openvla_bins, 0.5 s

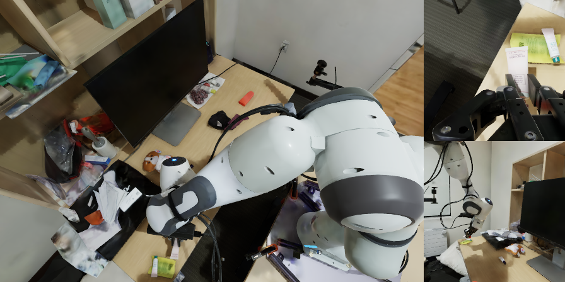R -127 364 734, -6 90 43, -99 -10 6, 20. Camera 921, 0 -47 -88

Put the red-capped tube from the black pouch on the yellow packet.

112 176 139 129 120 112 0
